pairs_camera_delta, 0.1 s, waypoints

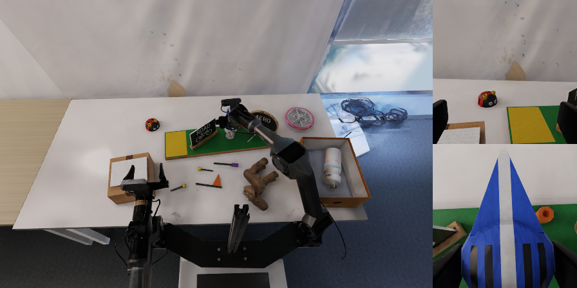R 72 -101 1063, -5 6 100, 99 -11 5, 75. L -256 90 832, -8 -82 57, 100 -6 5, 99. Camera 966, -1 -55 -84

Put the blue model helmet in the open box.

R: position x=+25 y=-19 z=-45 rotation rx=+0.3 ry=-0.5 rz=+0.0 grip=-41 | L: position x=+0 y=+0 z=+0 grip=+1
